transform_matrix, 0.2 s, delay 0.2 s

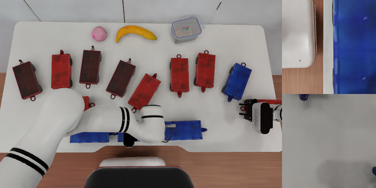R 296 -461 39, 26 17 -95, 97 0 26, 35. L 211 -108 38, 0 -17 -98, 100 0 0, 21. Camera 149 -8 858, 25 -3 -97, -2 -100 3
right matrix: -0.046 0.965 0.258 0.296 0.985 0.001 0.173 -0.461 0.167 0.262 -0.951 0.039; gripper: 0.035
left matrix: 0.003 1.000 -0.003 0.211 0.985 -0.004 -0.174 -0.108 -0.174 -0.003 -0.985 0.038; gripper: 0.021

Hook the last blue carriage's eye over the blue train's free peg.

right matrix: -0.036 0.966 0.254 0.283 0.985 -0.008 0.173 -0.468 0.169 0.257 -0.952 0.088
left matrix: 0.002 1.000 -0.005 0.211 0.985 -0.003 -0.174 -0.108 -0.174 -0.005 -0.985 0.038; gripper: 0.000
